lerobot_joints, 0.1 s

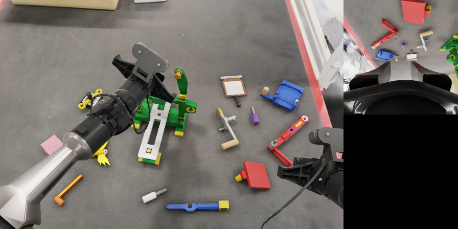R joints -2 59 -52 1 49 0, 274 -310 234, 61 0 -79, 3 100 2, 32. L joints -33 111 -94 50 15 -33, 513 19 280, 89 -32 -33, 43 83 36, 22. Camera 22 -23 795, 56 0 -83, 1 -100 0
{"right_j1.pos": -2.0, "right_j2.pos": 58.7, "right_j3.pos": -51.8, "right_j4.pos": 0.5, "right_j5.pos": 48.7, "right_j6.pos": -0.2, "right_grip.pos": 38, "left_j1.pos": -32.7, "left_j2.pos": 111.2, "left_j3.pos": -94.1, "left_j4.pos": 50.1, "left_j5.pos": 14.9, "left_j6.pos": -32.7, "left_grip.pos": 26}

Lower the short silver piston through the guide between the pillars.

{"right_j1.pos": -2.4, "right_j2.pos": 60.2, "right_j3.pos": -51.9, "right_j4.pos": 0.6, "right_j5.pos": 48.3, "right_j6.pos": -0.3, "right_grip.pos": 38, "left_j1.pos": -33.3, "left_j2.pos": 112.1, "left_j3.pos": -98.9, "left_j4.pos": 50.3, "left_j5.pos": 21.2, "left_j6.pos": -38.6, "left_grip.pos": 0}
